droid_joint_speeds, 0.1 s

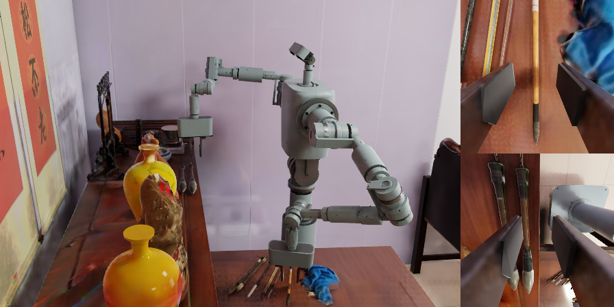R joints 4 77 6 -91 -85 -96 -12, 472 -131 341, -1 0 -100, -100 -2 1, 33. L joints 87 11 124 126 100 65 70, 150 449 52, -9 -31 -94, -96 29 0, 48. Camera 521 1836 1059, -10 -93 -34, -99 11 0

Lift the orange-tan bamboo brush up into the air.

[0.00, 0.00, 0.00, 0.00, 0.00, 0.00, 0.00, 0.62, -0.01, 0.14, 0.08, 0.06, 0.39, 0.18, -0.22, 0.66]
